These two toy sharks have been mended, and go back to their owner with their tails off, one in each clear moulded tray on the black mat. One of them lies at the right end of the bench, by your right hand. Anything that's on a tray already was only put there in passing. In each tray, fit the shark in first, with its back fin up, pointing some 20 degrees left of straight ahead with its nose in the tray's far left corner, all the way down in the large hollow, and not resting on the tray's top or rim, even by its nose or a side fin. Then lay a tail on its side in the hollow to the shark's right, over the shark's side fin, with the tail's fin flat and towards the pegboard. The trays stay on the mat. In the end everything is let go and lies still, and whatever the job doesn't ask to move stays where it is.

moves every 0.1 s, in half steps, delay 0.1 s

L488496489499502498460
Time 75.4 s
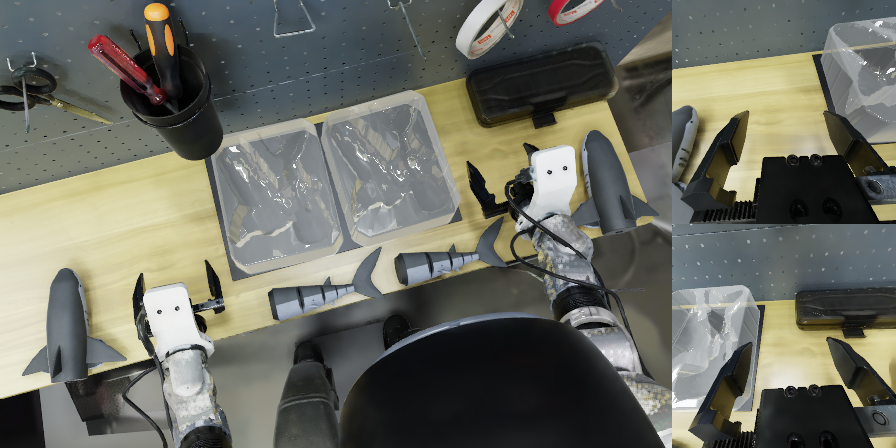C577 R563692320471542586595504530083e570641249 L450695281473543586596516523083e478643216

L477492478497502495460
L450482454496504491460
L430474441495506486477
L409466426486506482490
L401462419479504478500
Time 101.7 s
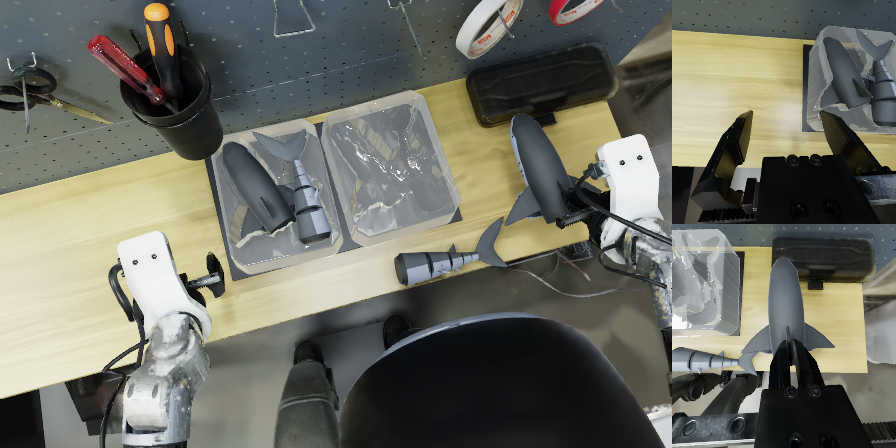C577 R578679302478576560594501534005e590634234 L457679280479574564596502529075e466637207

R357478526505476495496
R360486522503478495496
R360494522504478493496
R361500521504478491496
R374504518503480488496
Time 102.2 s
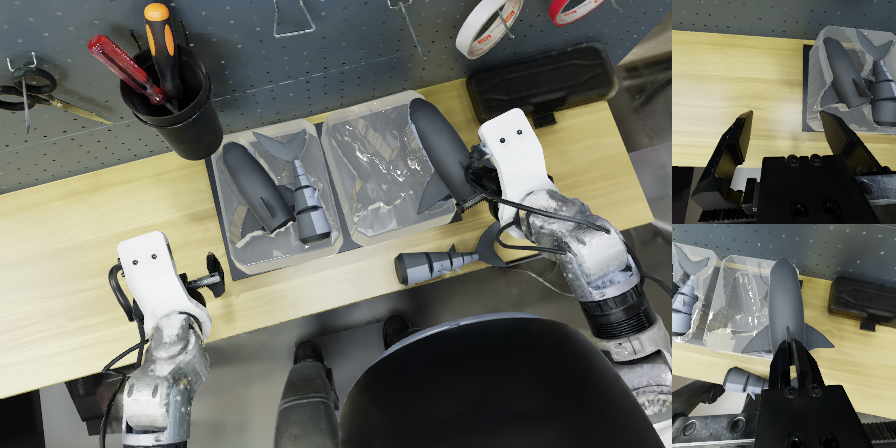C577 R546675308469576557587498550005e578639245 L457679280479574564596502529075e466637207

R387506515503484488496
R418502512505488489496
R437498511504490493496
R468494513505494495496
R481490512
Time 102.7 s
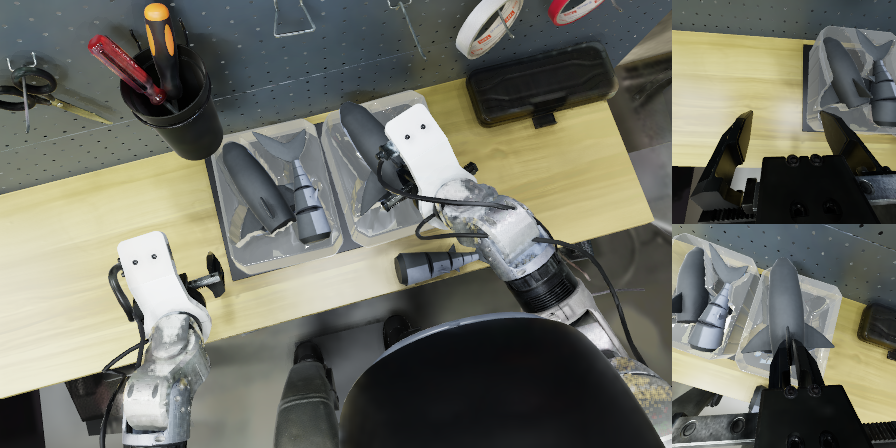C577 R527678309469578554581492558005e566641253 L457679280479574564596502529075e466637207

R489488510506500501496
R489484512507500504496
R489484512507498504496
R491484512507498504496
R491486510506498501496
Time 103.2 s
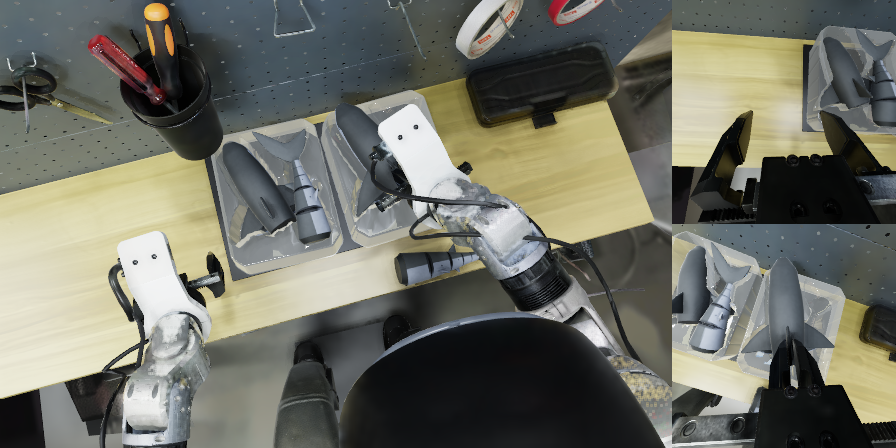C577 R526678310469578554581492558005e565641253 L457679280479574564596502529075e466637207

R492488506
R495492503
hold
hold
hold
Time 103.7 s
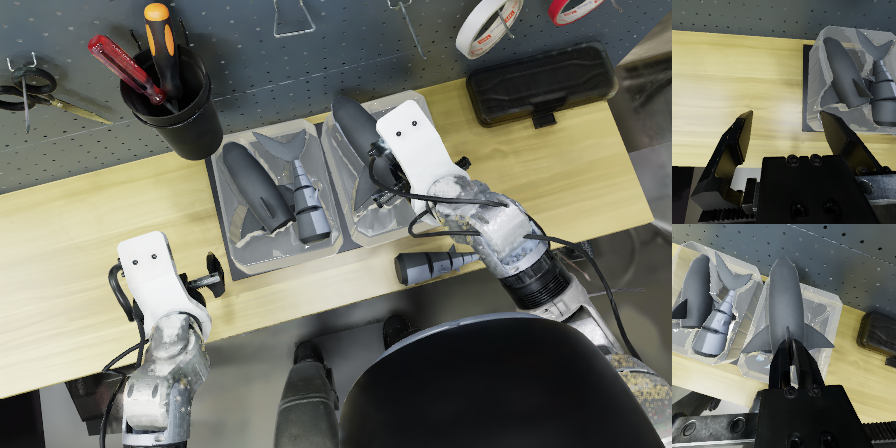C577 R525676311468577555580491559005e565640254 L457679280479574564596502529075e466637207

hold
R498518501499500498496
R496536501500500494496
R496550501498498491496
R498554500498498491496
R498550501
R496546501
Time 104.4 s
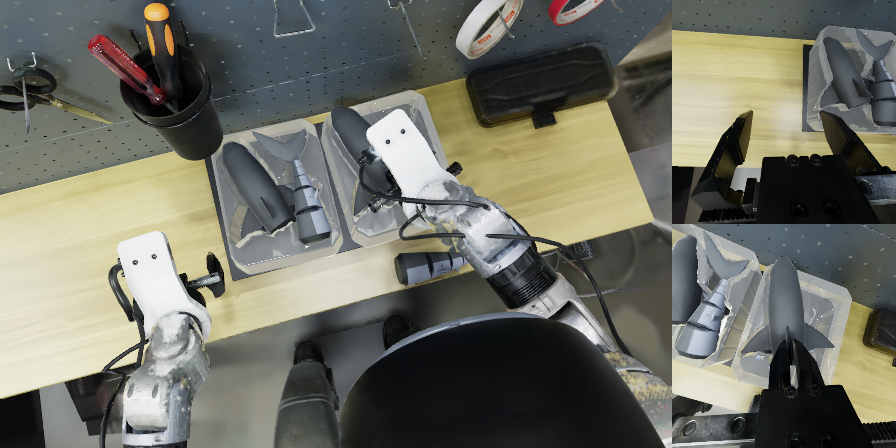C577 R524684311471579554579488560005e563641254 L457679280479574564596502529075e466637207

R498542501498500500496
R498538501
R498526500
R500512500
R500506498498500500522
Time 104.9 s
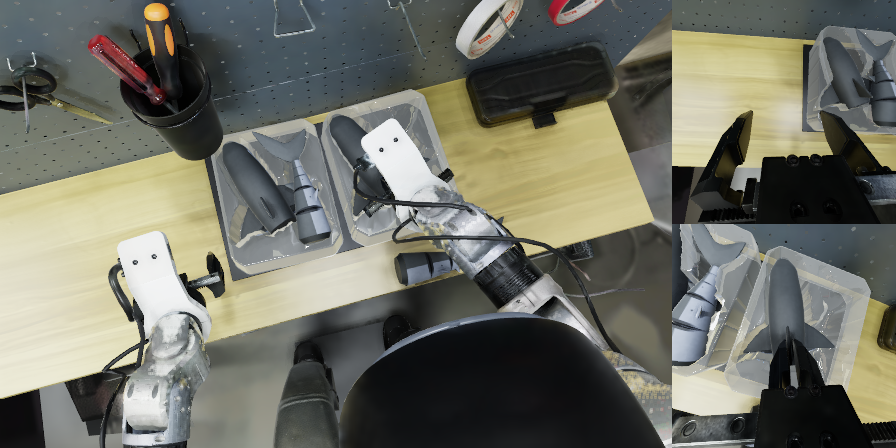C577 R524691311471579554580488559005e561641254 L457679280479574564596502529075e466637207

R500502498498500500522
R502504499499500498515
R505508495
R505506495
R501504496
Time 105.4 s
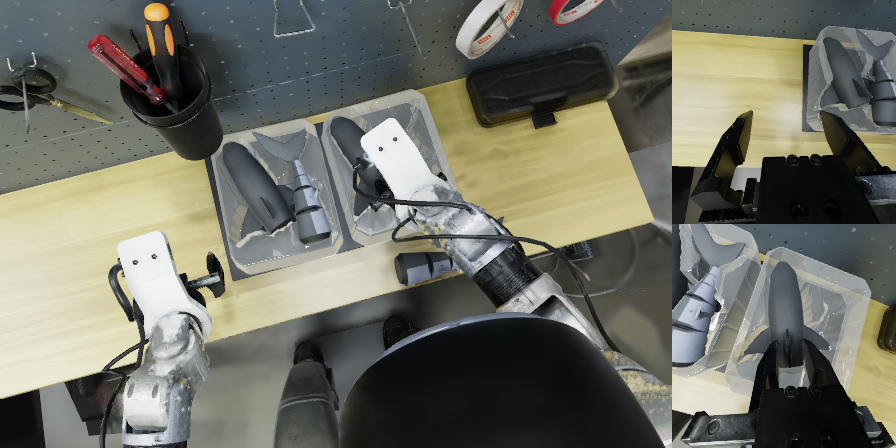C577 R524691311471579554579488560025e561641254 L457679280479574564596502529075e466637207

R501502496
hold
hold
hold
hold
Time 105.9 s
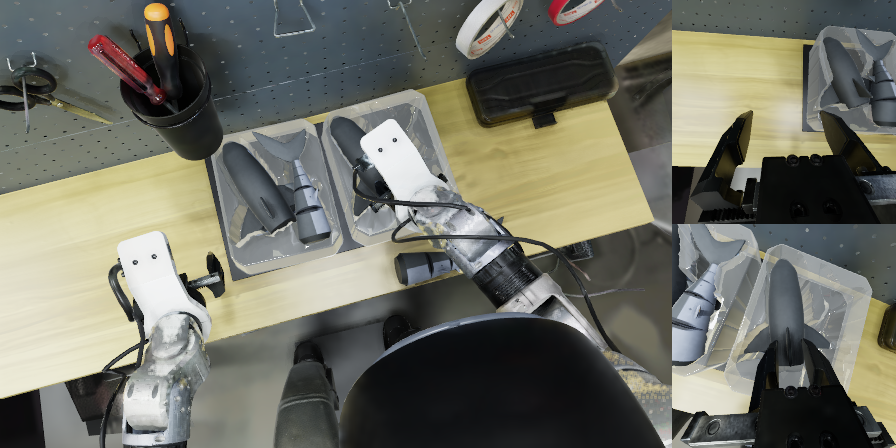C577 R524692311472580554579488560025e561641254 L457679280479574564596502529075e466637207

R501482494
R502464490
R501450488
R503448488
R502466492
R503484497
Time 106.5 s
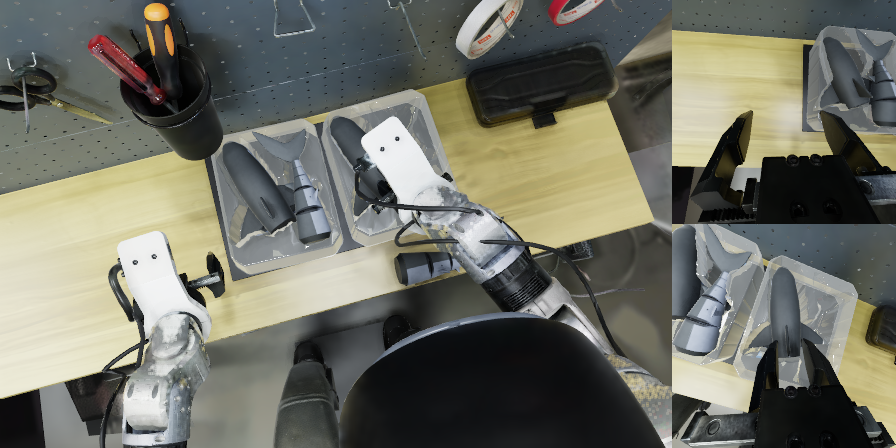C577 R524684309472579554579487560025e563641253 L457679280479574564596502529075e466637207

hold
hold
hold
Re522488518
Re543474536
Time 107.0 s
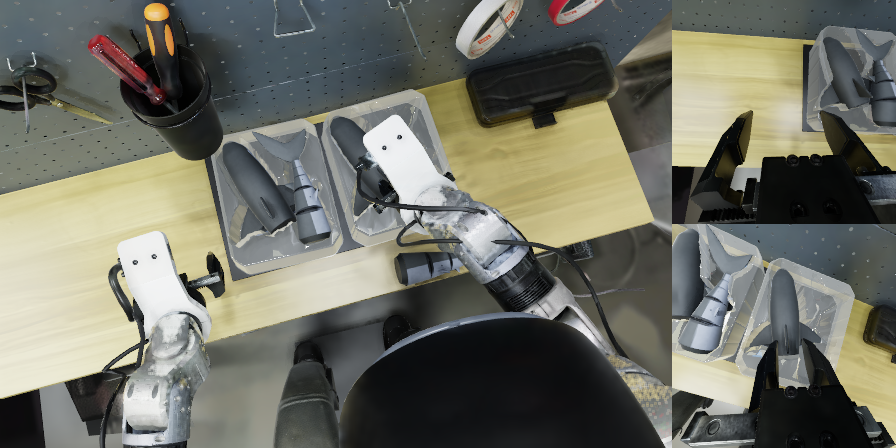C577 R525683309473579554579486559025e564640254 L457679280479574564596502529075e466637207

R495502497e549460550
R486506488495498505500e541454552
R498506491e538446555
R515506500497506497500e533440556
R526508504500510494500
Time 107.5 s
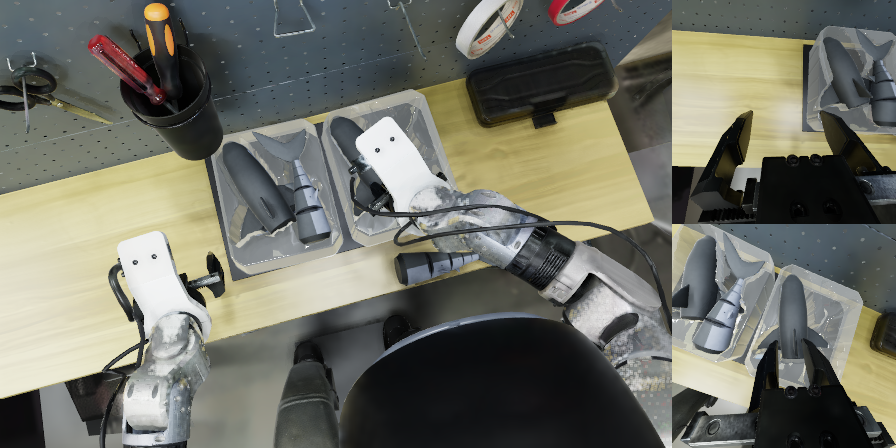C577 R521682308467579553577489563025e571634262 L457679280479574564596502529075e466637207

R532510506498512493500
R531504514501510494500
R525498517501508494500
R515496512503506497500
R507496506
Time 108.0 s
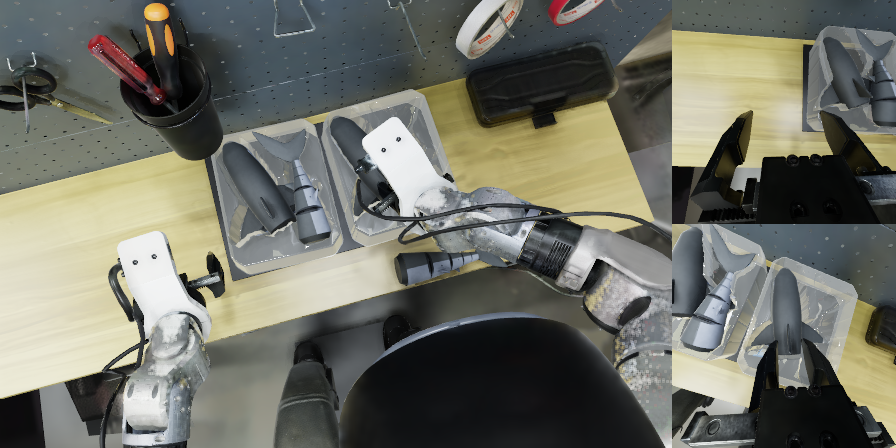C577 R524683308472580553579487561025e573629266 L457679280479574564596502529075e466637207

hold
hold
hold
hold
hold
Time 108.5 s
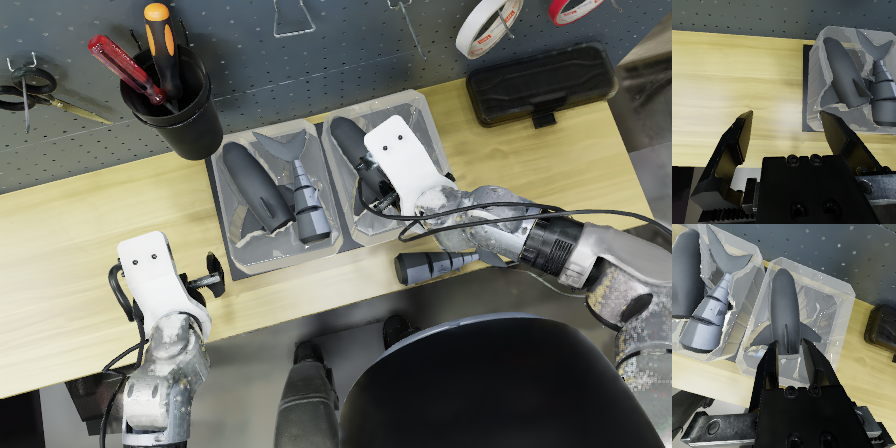C577 R524683309472580554579487560025e573629267 L457679280479574564596502529075e466637207

R503500497497508503530
R506502493495514505530
R513504489491532512518
R515506483488544515500
R516506477485556519500
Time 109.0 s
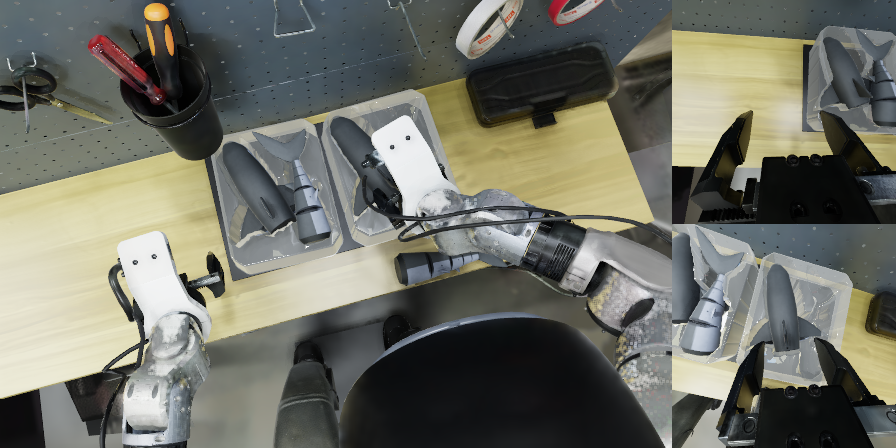C577 R526683308475580554584490554055e574630265 L457679280479574564596502529075e466637207

R518504478484562521500
R518506478485568519500
R516506477485570517500
R512508476484570513500
R515510475485570511500
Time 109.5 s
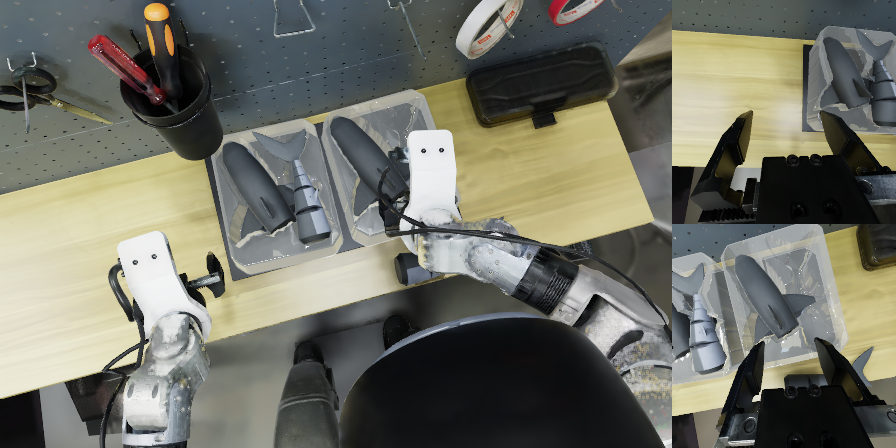C577 R530685302491584553600507505055e572637256 L457679280479574564596502529075e466637207

R514512470485572509500
R517514467488572507500
R517514465490572506500
R517514465493572504500
R518514463494572507500
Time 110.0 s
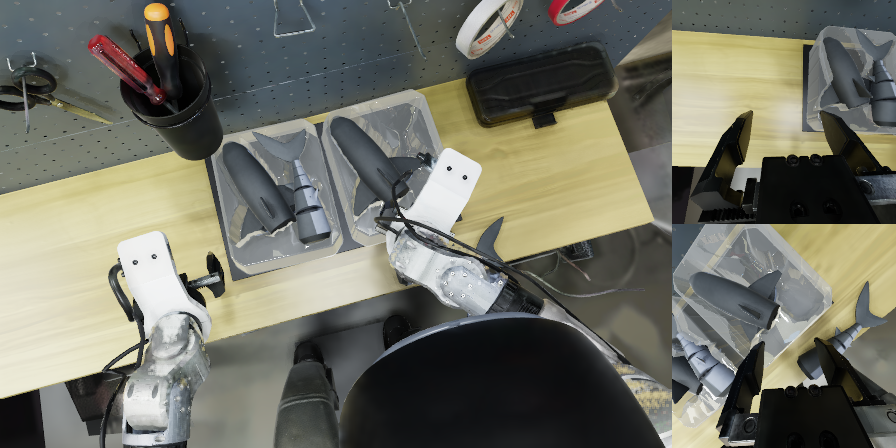C577 R531688295511590543587513452055e564643248 L457679280479574564596502529075e466637207

R517514459498570508500
R520512455499570510500
R518508453501568511500
R515506456501562513500
R513504458501554511500
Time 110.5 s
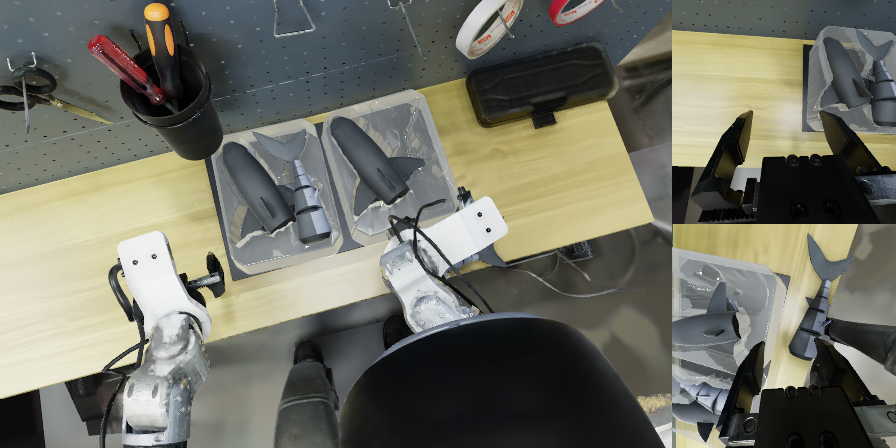C577 R535690286523592531548517414055e557645239 L457679280479574564596502529075e466637207

R510502468502540509500e472500456
R504500474502528507500e473498460
R501498490503512503500
R499498496
R493498496
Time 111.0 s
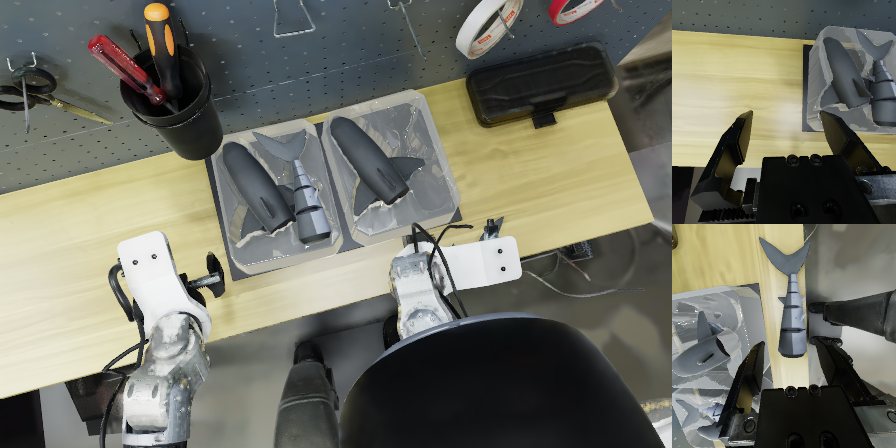C577 R538691281525594524521519404055e552645233 L457679280479574564596502529075e466637207

R491498494
R489500493
R489498493
R491500496
R495500497
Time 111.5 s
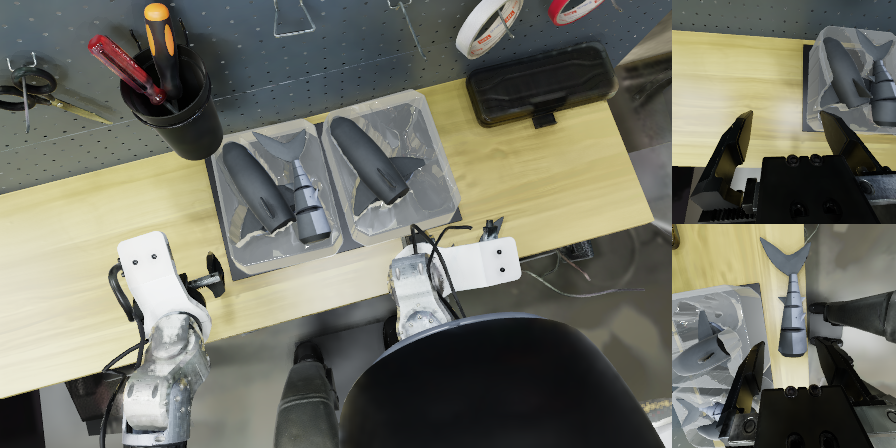C577 R537691281525594525522519404055e552645232 L457679280479574564596502529075e466637207

hold
hold
hold
hold
R498520500496502501500
R498540500489504501500
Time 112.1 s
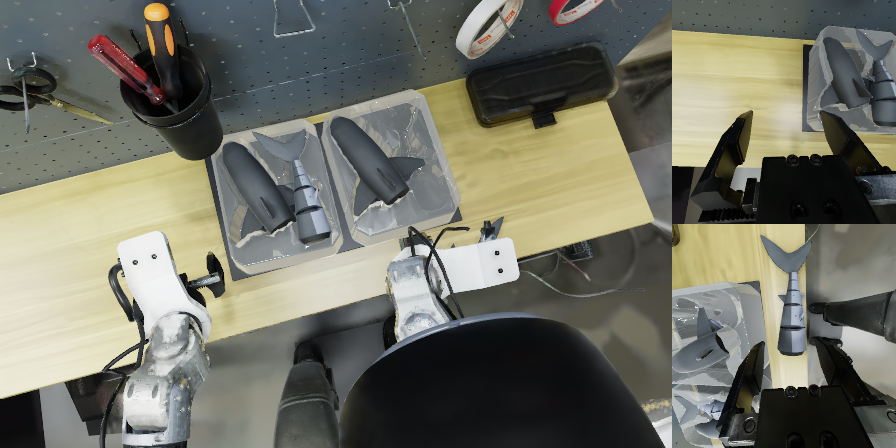C577 R537691281525593525523520405055e551645232 L457679280479574564596502529075e466637207

R500556498485506500500
R504560499487506501500
R506556500492504500500
R508550502494504500500
R506530500
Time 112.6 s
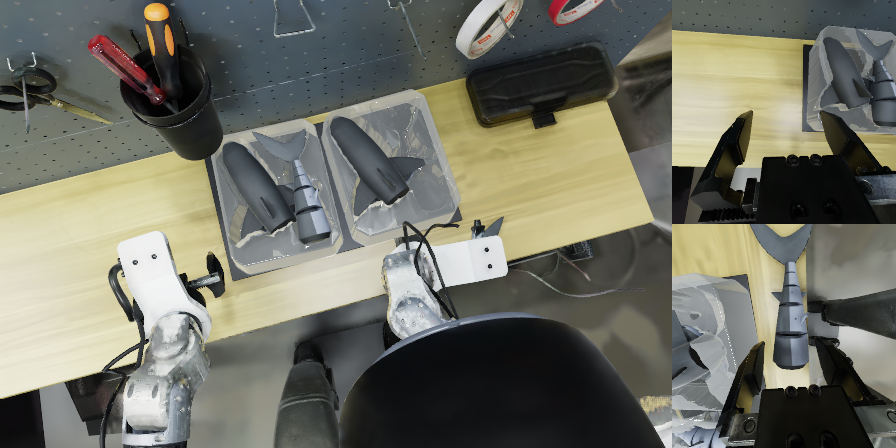C577 R537701281525595520522514403055e549644236 L457679280479574564596502529075e466637207

R504514499
R502504499
hold
R500502500500502500460
R500502500498502500460
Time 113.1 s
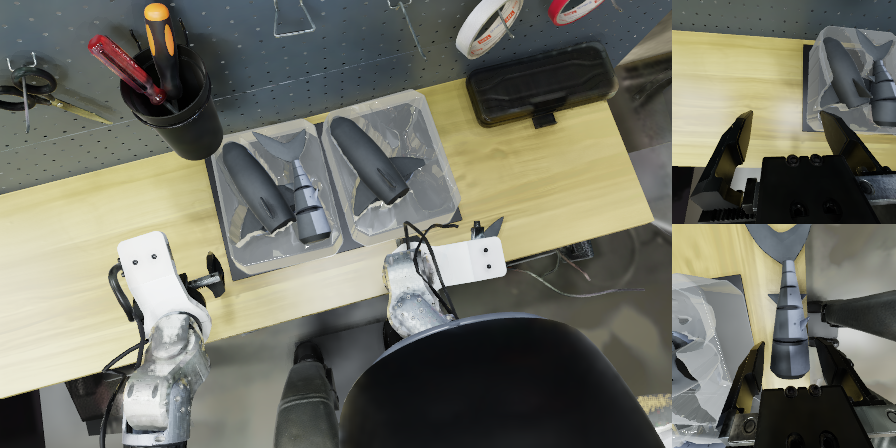C577 R537704281525595518521513403049e548644238 L457679280479574564596502529075e466637207

R500500500498502500460
R500500500500500500460
R500500500500500500460
hold
R500482498500500494490
R500464500499498489490
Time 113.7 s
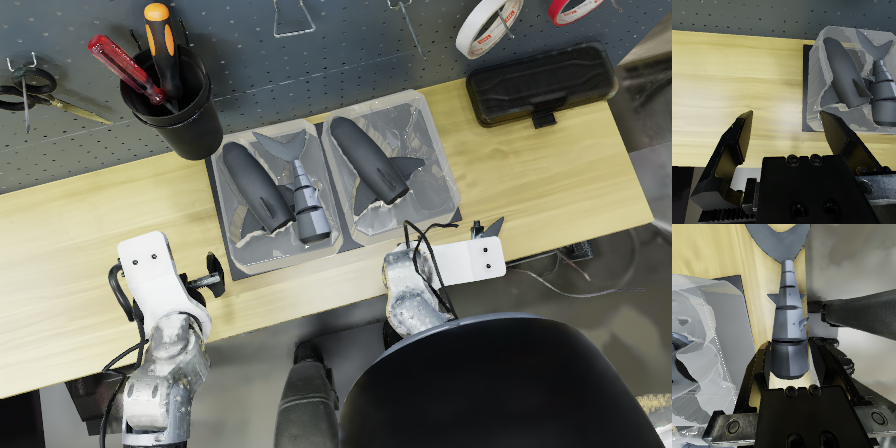C577 R537704281526595517520512403042e548644238 L457679280479574564596502529075e466637207

R505438512509486480490
R509424521519476474490
R512418534530460472490
R510418544537448474490
R505430553536438478490e544506482
